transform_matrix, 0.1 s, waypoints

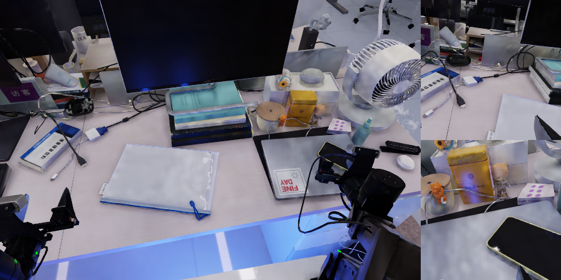R 286 -425 117, 95 -13 -27, -19 -96 -19, 76. L 237 293 204, 100 -8 -4, -7 -99 15, 88. Camera -112 -8 714, 66 -11 -74, -16 -99 0
right matrix: 0.237 -0.190 0.953 0.286 -0.234 -0.963 -0.134 -0.425 0.943 -0.191 -0.272 0.117; gripper: 0.076
left matrix: 0.053 -0.071 0.996 0.237 0.148 -0.986 -0.078 0.293 0.988 0.152 -0.042 0.204; gripper: 0.088

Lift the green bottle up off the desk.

right matrix: 0.237 -0.346 0.908 0.322 -0.157 -0.936 -0.315 -0.523 0.959 -0.068 -0.276 0.118; gripper: 0.070
